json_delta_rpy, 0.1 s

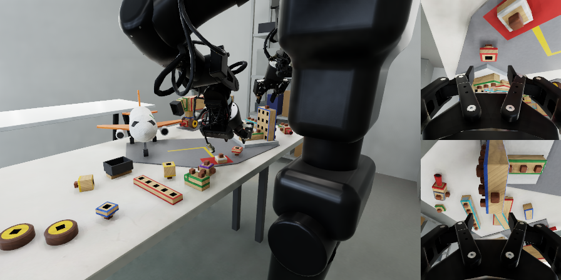R 316 -292 167, 41 -27 -87, 53 85 -1, 62. L 289 -42 67, 23 -67 -71, 95 31 1, 57. Camera -131 587 296, 62 -73 -29, -77 -64 0

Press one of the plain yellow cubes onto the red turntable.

{"right": {"grip": 0.72}, "left": {"position": {"x": 0.3, "y": -2.3, "z": -4.2}}}
